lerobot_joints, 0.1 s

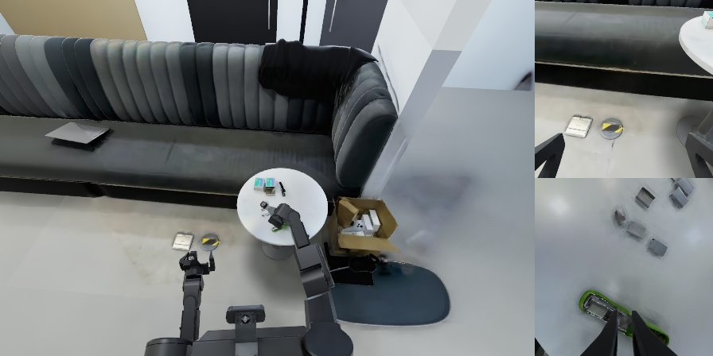R joints -48 7 22 -55 -14 39 77, 606 -124 65, 32 9 -94, 77 -61 20, 11. L joints -4 -6 1 106 5 1 -32, 447 237 65, 94 2 -35, 1 -100 -1, 99. Camera -50 -46 1229, 62 -3 -78, -5 -100 0
{"right_j1.pos": -48.0, "right_j2.pos": 7.0, "right_j3.pos": 21.9, "right_j4.pos": -55.2, "right_j5.pos": -13.8, "right_j6.pos": 39.1, "right_j7.pos": 77.0, "right_grip.pos": 11, "left_j1.pos": -4.0, "left_j2.pos": -5.7, "left_j3.pos": 1.5, "left_j4.pos": 105.5, "left_j5.pos": 4.9, "left_j6.pos": 0.8, "left_j7.pos": -32.1, "left_grip.pos": 99}

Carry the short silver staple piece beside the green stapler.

{"right_j1.pos": -47.6, "right_j2.pos": 8.1, "right_j3.pos": 23.7, "right_j4.pos": -58.2, "right_j5.pos": -16.5, "right_j6.pos": 44.5, "right_j7.pos": 85.0, "right_grip.pos": 7, "left_j1.pos": -3.8, "left_j2.pos": -5.9, "left_j3.pos": 1.6, "left_j4.pos": 105.7, "left_j5.pos": 5.1, "left_j6.pos": 0.8, "left_j7.pos": -32.4, "left_grip.pos": 99}
